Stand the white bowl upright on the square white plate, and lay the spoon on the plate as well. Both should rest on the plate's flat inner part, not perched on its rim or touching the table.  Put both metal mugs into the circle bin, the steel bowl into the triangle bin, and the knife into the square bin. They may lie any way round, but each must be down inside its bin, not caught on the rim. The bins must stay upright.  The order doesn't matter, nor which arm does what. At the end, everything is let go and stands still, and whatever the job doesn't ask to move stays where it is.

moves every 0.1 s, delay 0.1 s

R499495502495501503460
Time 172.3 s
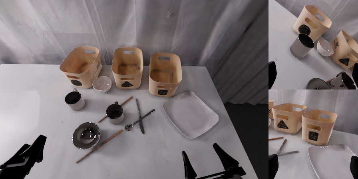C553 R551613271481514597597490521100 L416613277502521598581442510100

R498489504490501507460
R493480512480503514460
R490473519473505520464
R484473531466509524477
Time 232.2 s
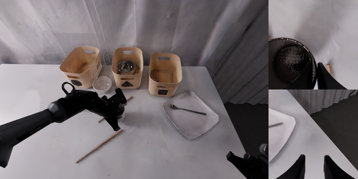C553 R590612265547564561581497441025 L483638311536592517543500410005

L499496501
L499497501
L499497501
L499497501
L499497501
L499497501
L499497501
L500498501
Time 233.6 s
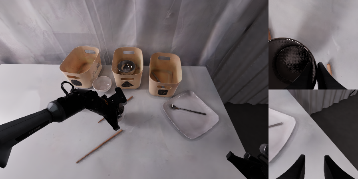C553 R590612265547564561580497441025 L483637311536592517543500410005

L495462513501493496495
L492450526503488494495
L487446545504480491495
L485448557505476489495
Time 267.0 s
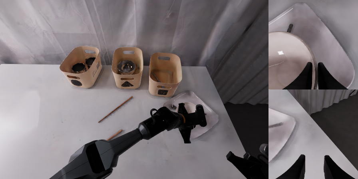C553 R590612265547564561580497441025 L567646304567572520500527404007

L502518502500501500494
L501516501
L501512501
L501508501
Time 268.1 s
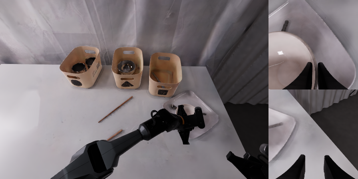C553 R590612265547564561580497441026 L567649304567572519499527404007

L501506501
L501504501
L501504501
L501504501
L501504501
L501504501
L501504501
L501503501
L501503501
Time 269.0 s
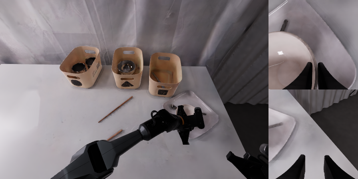C553 R590612265547564561580497441026 L567650304567572519499526404007

L501502501
hold
hold
hold
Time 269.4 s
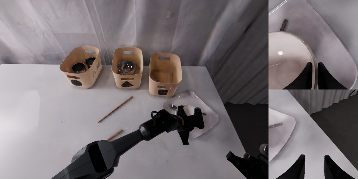C553 R590612265547564561580497441026 L567650304567572519499526404007

hold
L499503500
L499505500499499501494
L499504500
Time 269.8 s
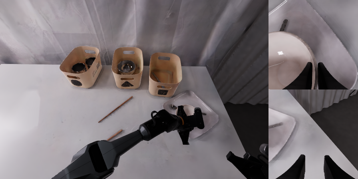C553 R590612265547564561580497441026 L567650304567572519499527404007

L499504500
L498504500499500501524
L498504500499500502524
L498504499499500502516
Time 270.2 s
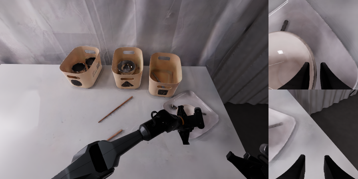C553 R590612265547564561580497441026 L568650305568571519499527404028

L497506498
L496509498499500503500
L495509499499500503500
L496508499
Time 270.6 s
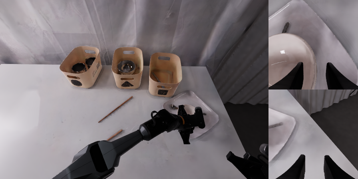C553 R590612265547564561580497441026 L568650305568571519499527404029

L495494498
L494482498
L486462494
L479446490
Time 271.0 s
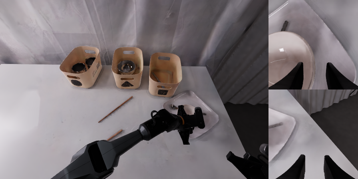C553 R590612265547564561580497441026 L567646304567572519499526404029

L465440483
L455441479
L451456478
L453469479
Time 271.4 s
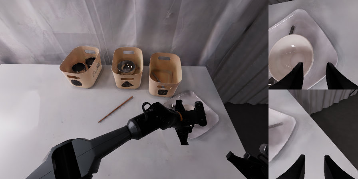C553 R590612265547564561580497441026 L556628298567572518498526404029

L463484484
L472492488
L484497494
L491500498
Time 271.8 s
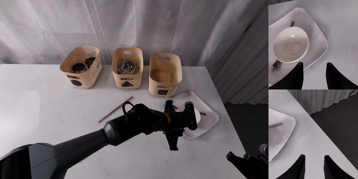C553 R590612265547564561580497441026 L545620292567572518498527404029

L495501500
L496502501
L496501501
L496501501
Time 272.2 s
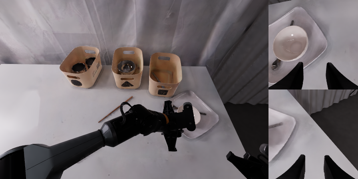C553 R590612265547564561580497441026 L544620292567572519498527404029

L496501501
L497501501
L497501501
L496501501
L496501501
L497501501
L497501501
L497501501
L497501500
L497501501
L497501501
L497501500
L497501500
L497501500
L497501500
L497501500
L497501500
L497501500
L497500500
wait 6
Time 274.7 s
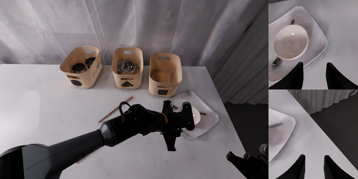C553 R590612265547564561580497441026 L543620292567572519498527404029

hold
hold
hold
hold
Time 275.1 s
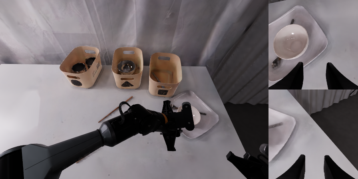C553 R590612265547564561580497441026 L543620292567572519498526404029

hold
hold
hold
hold
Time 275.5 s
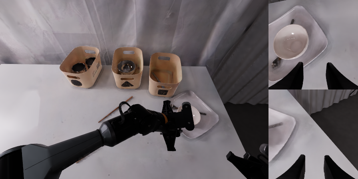C553 R590612265547564561580497441026 L543620292567572519498526404029

hold
hold
hold
hold
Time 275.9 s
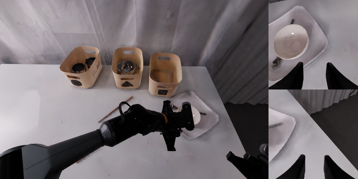C553 R590612265547564561580497441026 L543620292567572519498526404029

done
